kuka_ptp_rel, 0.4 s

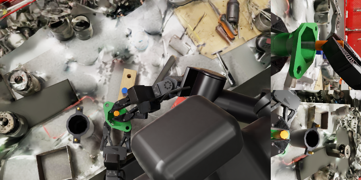R joints 6 -30 36 -135 11 47 46, 260 52 164, 14 75 -64, 98 -20 -2, 20. L joints 30 20 -25 -84 -1 -32 -2, 260 51 51, 81 -53 -26, -54 -84 0, 50. Camera 99 71 1203, 19 -11 -98, -49 -87 0

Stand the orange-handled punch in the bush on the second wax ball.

R: PTP_REL {A1 -0.07, A2 0.04, A3 0.14, A4 -0.09, A5 0.10, A6 0.06, A7 0.01}
R: GRIP(49.6)
L: GRIP(7.0)
